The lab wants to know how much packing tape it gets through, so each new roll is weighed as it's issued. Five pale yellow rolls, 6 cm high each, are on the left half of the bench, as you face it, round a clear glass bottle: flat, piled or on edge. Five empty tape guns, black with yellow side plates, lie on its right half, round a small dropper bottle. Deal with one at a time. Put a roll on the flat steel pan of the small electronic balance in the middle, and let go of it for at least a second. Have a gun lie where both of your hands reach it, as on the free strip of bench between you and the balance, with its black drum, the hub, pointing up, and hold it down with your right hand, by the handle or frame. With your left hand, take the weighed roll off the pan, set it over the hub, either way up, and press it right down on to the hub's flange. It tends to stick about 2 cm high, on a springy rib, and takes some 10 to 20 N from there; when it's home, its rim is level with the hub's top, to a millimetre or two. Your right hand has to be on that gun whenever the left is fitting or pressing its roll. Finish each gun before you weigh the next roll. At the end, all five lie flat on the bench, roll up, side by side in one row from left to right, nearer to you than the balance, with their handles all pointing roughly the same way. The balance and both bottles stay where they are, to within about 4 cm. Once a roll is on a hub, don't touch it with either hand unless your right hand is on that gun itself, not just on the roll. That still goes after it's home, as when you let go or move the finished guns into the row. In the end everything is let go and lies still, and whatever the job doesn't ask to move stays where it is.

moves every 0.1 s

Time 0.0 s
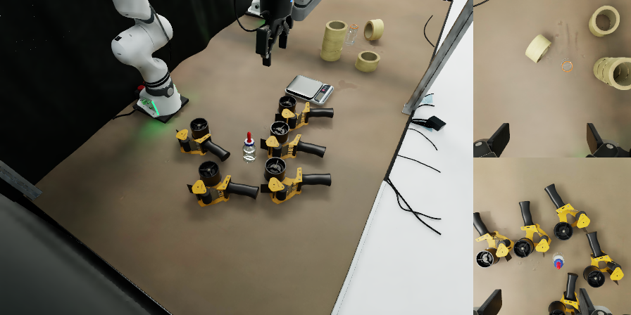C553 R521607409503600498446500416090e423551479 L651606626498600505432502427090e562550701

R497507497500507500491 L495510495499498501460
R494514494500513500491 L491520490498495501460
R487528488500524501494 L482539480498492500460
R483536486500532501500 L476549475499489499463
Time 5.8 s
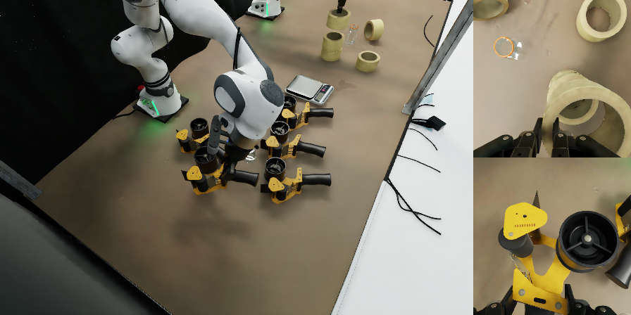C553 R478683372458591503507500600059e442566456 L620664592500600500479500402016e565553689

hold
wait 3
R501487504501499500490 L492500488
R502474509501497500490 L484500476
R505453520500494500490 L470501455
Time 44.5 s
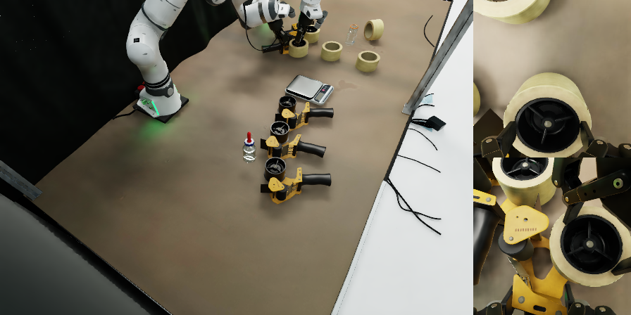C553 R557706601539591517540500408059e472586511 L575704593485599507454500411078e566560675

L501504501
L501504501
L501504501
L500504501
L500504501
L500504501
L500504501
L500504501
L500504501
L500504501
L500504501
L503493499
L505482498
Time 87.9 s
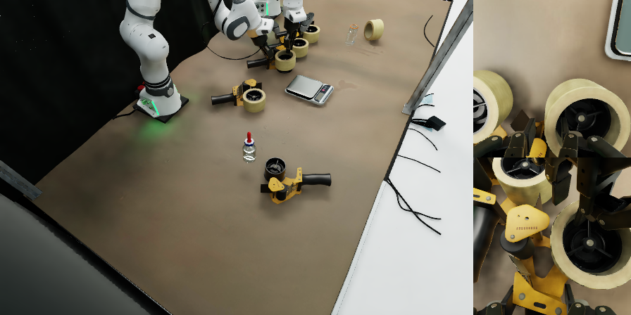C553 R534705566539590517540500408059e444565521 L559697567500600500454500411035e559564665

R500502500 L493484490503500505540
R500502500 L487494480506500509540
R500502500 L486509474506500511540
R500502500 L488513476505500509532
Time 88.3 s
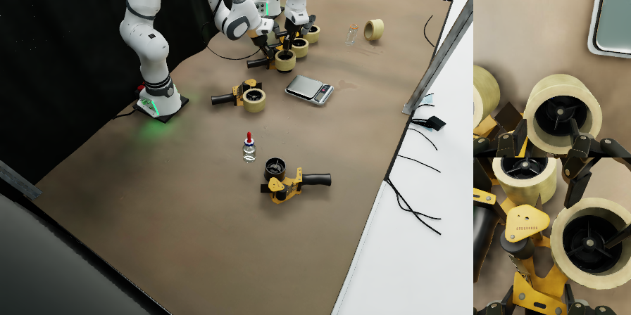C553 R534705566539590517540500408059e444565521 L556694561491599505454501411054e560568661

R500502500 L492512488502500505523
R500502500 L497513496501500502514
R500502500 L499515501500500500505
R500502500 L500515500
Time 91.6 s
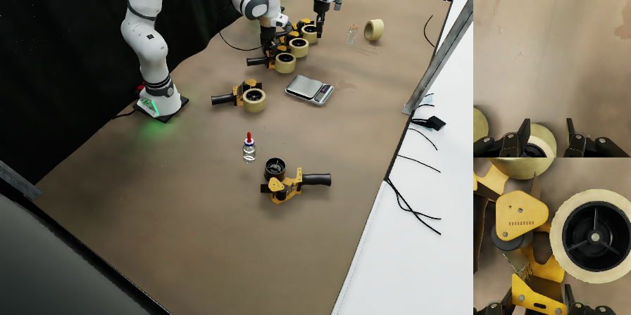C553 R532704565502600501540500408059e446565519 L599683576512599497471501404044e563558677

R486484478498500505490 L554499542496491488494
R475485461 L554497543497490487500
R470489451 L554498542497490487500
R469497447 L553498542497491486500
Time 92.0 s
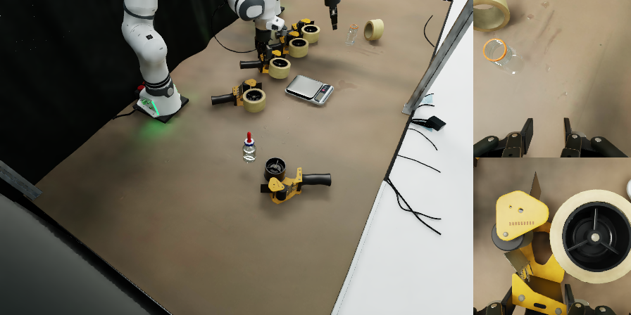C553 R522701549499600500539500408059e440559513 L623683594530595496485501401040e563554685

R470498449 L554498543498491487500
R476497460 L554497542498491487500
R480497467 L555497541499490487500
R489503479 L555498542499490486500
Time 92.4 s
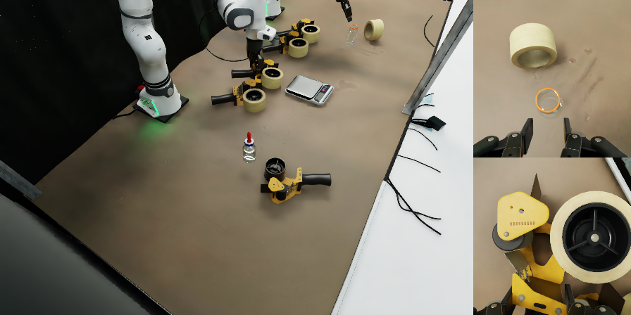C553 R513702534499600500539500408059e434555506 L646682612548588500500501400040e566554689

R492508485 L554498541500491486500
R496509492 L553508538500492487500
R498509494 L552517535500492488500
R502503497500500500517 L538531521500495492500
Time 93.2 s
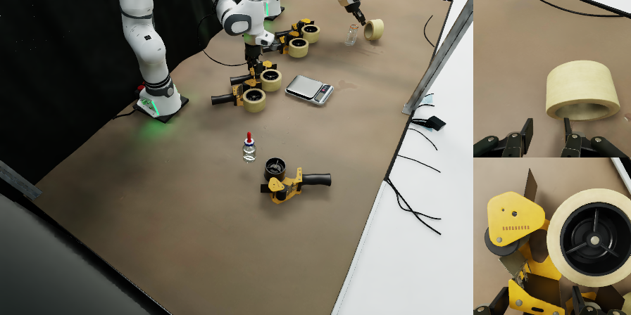C553 R511706531500600500539500408076e435555506 L671699630563577509513501401040e579563678

R499499498 L502499500
R499498499 L501497500
L501497500
L501497500
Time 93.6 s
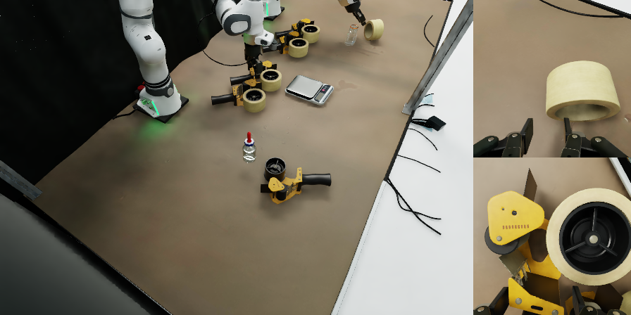C553 R511706531500600500539500408076e435555506 L672699630563577509513500401040e579563678

L501498500
hold
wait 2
R500490500
R500480500
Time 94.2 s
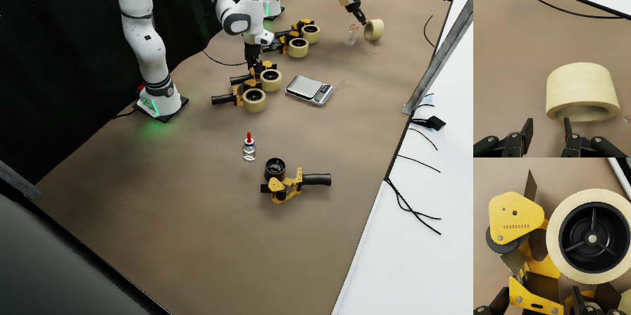C553 R511704531500600500539500408076e433554504 L672699630563577509514500401040e579563678

R500468499
R500466498
R504476481500511501505
R507485465500522500505
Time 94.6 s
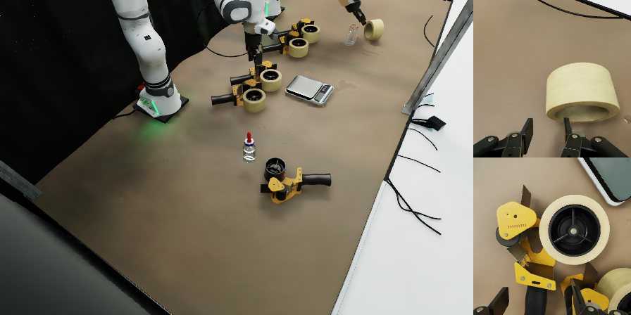C553 R512692526500600500528500404080e425551498 L672699630563577509514500401040e579563678

R512495448500530500500
R512498445500533499500
R513499444500534499500
R513499443499535499500
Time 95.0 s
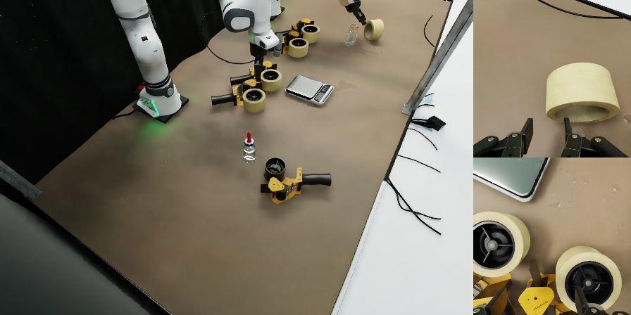C553 R517690502501600500477500403081e424550493 L672699630563577509514500401040e579563678

R513499444499535499500
R514500444499534500500
R515500444499534500500
R515500444500535500500
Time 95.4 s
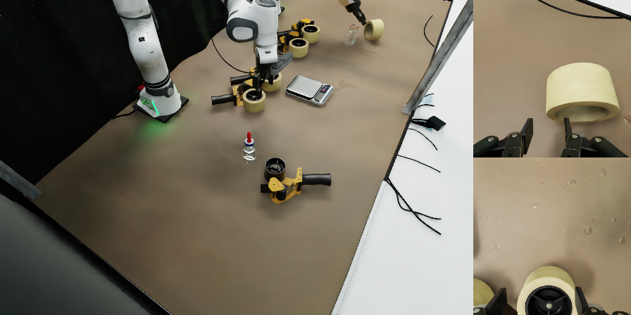C553 R523690477502600498431500428081e428551490 L672699630563577509514500401040e579563678

R515499445500535499500
R514499444499535500500
R515499444499534500500
R515500445499534500500
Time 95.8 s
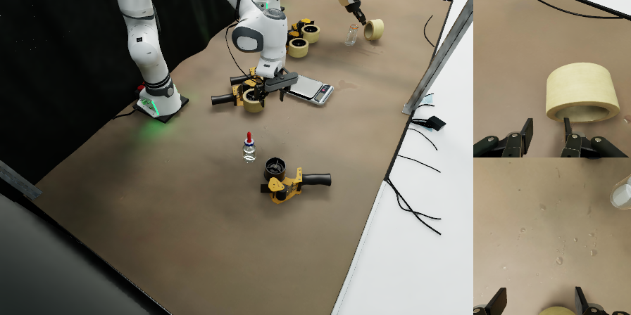C553 R528689453501600496404500473081e435554489 L672699630563577509514500401040e579563678

R515500444500535500500
R515500444500535501500
R516499444500535501500
R516499443499534501500e530518487
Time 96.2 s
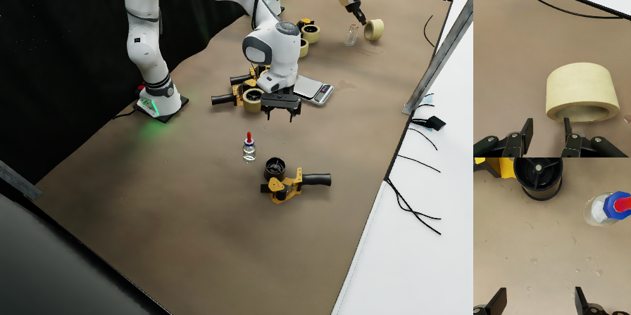C553 R533689428499600495404500527081e447560486 L672699630563577509514500401040e579563678

R516499444499534500500e529520484
R516499443500535500500
R516500445500535501500
R518501445500535501500
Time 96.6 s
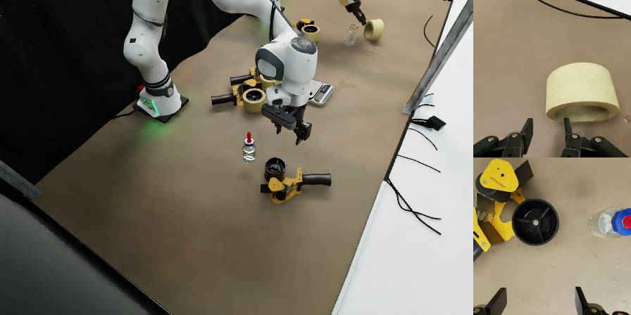C553 R538688404496600496431500573081e459570479 L672699630563577509514500401040e579563678

R517503444500534501500
R516505443500534501500
R514507452500529501500
R515508461500524500500
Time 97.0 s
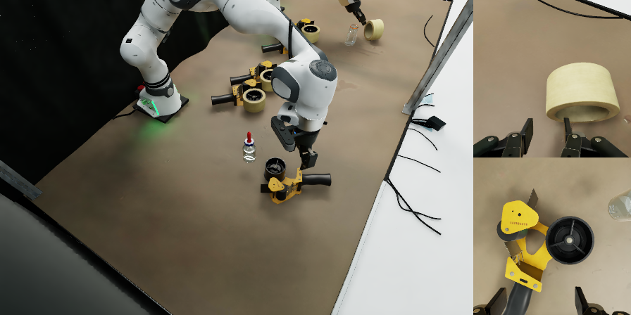C553 R543690382493600497472501596081e469585469 L672699630563577509514500401040e579563678

R511506475501516500500
R508504483501509500500
R505502494501504500500
R504501501
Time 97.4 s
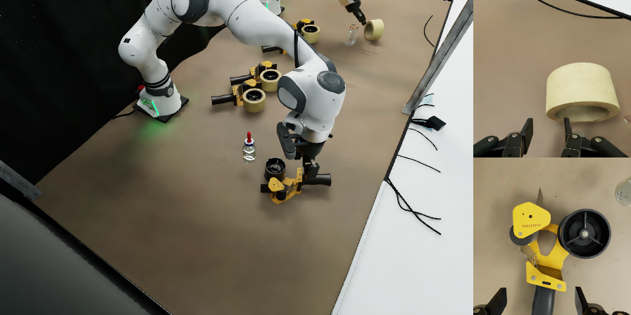C553 R545691375492600499485500599081e472592464 L672699630563577509514500401040e579563678

R503501503
R502501501
R502501501
R502501501
R502501501
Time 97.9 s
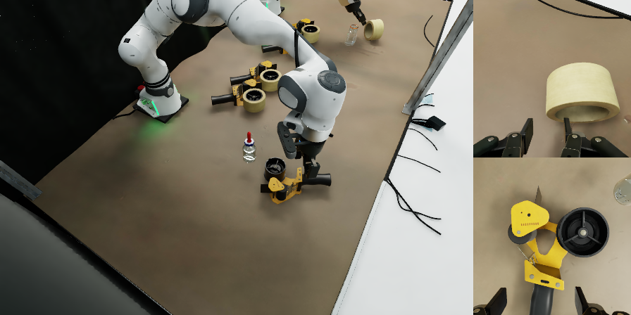C553 R545691376492600499485500599081e472592464 L672699630563577509514500401040e579563678

hold
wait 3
R498511500 L506508500
R496522501 L513516500
R497529500 L518522500
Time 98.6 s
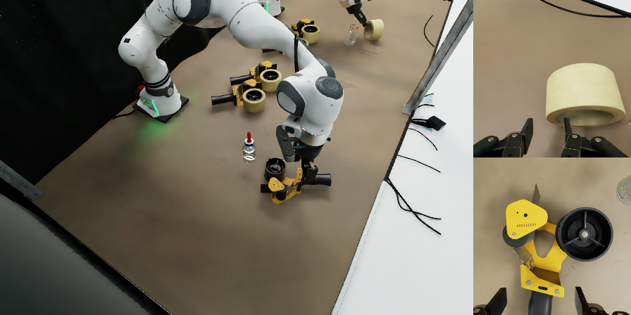C553 R544697376492600499484499599081e473594464 L675702630563577509514501401040e581565676

R499528500 L517521499
R500520500 L514515500
R500516500 L512512500
R501508500500501499460 L506508500500500499460
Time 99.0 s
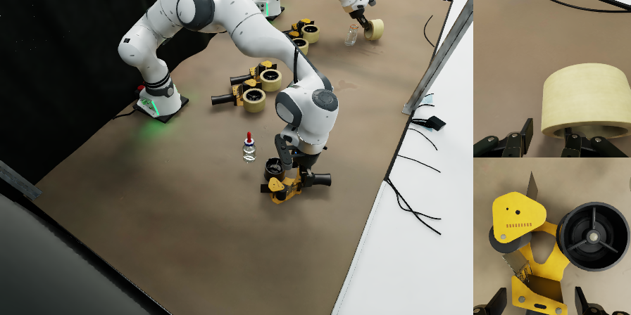C553 R544706376493600499485500599080e474597463 L680708631563577509514501401039e586570673

R501502501500501500460 L502503499500500499460
R500498500499500500460 L500500499500500499461
R499499500499500500460 L500500500500500500471
R499499500500500500460 L501500501500500500481
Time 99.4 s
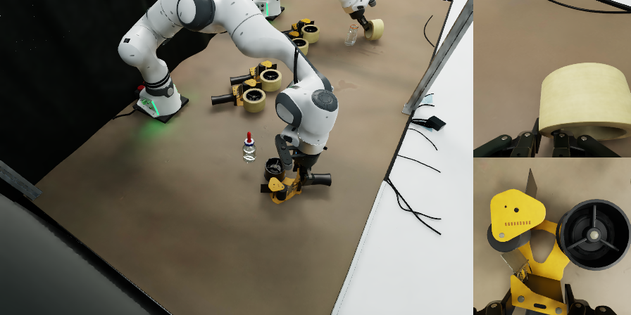C553 R545706376493600499485500599059e474597463 L680709630564576509514500401018e586570672

R499499500500500500460 L500501501500500500482
R499490500500500500460 L500492500500500500482
R500482500 L500482500
R500467501 L500468500
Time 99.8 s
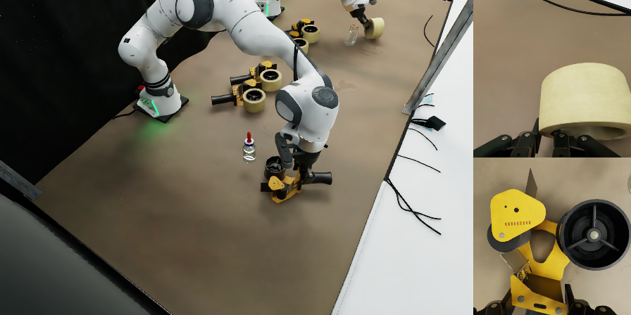C553 R544701376493600499485500599059e474595463 L680704630564576509514500401018e585568674

R499459501 L500461500
R499459501 L499471501
R499463501 L499482500
R500476500 L499494499
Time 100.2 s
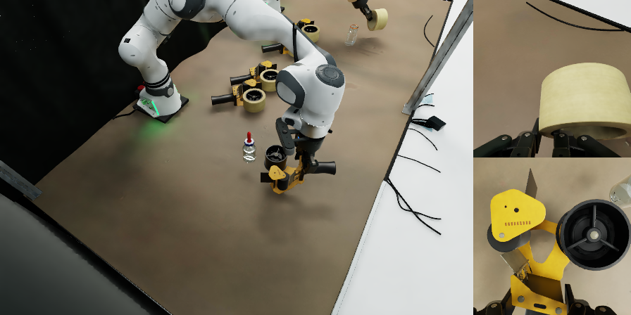C553 R544687376493600499485500599059e471589465 L680695631564576509514500401018e581563679

R500484500 L500497499
R500493500 L500498499
R500496500 L500498500
R500497501 L500497499
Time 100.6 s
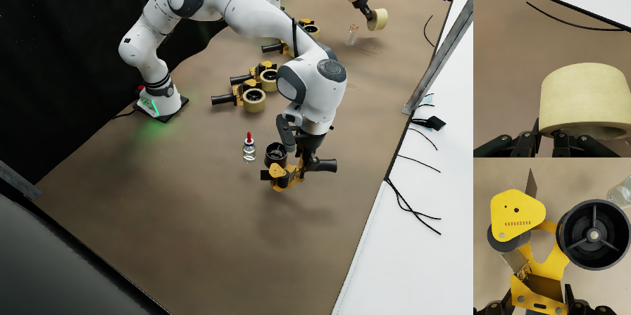C553 R544684376493600499485500599059e470588465 L680694631564577509514501401018e581563680

R500498501 L500497499
L500498499
hold
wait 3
R499488503500498500490 L496489495500500501490
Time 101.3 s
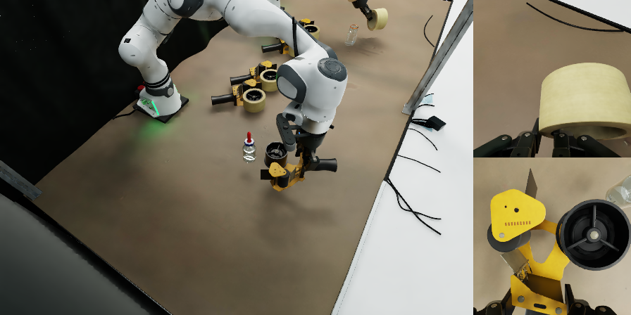C553 R544683376493600499484500599059e470587465 L680694630564577509514500401018e580562681

R498476507500496500490 L491479490499500502490
R496459514500493500490 L479463481499499505490
R494452518500492500490 L469456476499497508490
R492457526500488500490 L457465464499495513490
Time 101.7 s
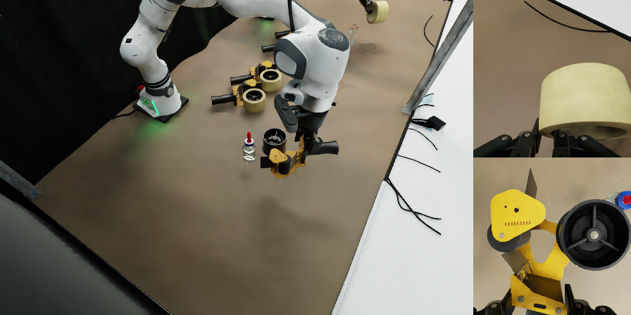C553 R543666382493600498474500596059e464578470 L671679621557582509517499401018e573557686

R491464533500484501490 L452478458498495517490
R489480543500479501490 L448496453497494520490
R489489547500476500490 L451500453496493521490
R486499550500475499490 L451502452495493521490
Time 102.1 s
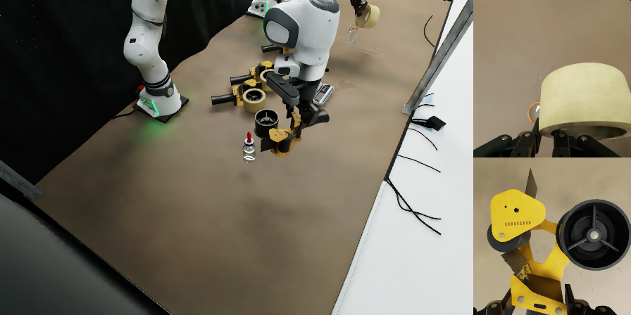C553 R539658401493600497444499583059e453565479 L649675602531595508526500404018e570557684

R485500549499475499490 L450502450494493521490
R487501550499475499490 L450501451494493520490
R488501550500475499490 L450501451494493521490
R488502549500475499490 L451502451493493520490
